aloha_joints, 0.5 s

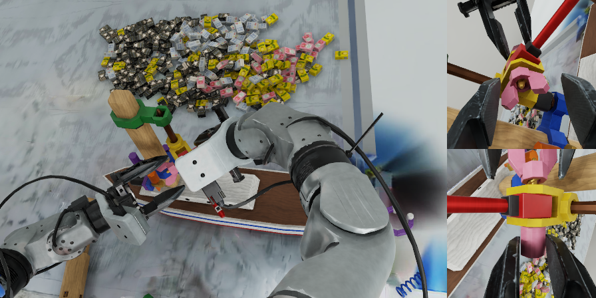R joints -62 -28 56 46 -19 -35 30, 363 5 166, 28 70 -65, 55 44 71, 19. L joints -26 31 -22 42 49 -55 14, 325 53 157, 62 -79 -4, -37 -24 -90, 48. Camera 0 -198 717, 53 25 -81, 14 -97 -21
[-0.452, 0.543, -0.388, 0.738, 0.849, -0.955, 0.236, 0.58, -1.075, -0.489, 0.982, 0.807, -0.326, -0.617, 0.530, 0.23]

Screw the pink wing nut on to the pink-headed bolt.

[-0.309, 0.460, -0.384, 0.500, -0.532, -0.423, -0.741, 0.60, -1.075, -0.489, 0.982, 0.807, -0.326, -0.617, 0.530, 0.00]
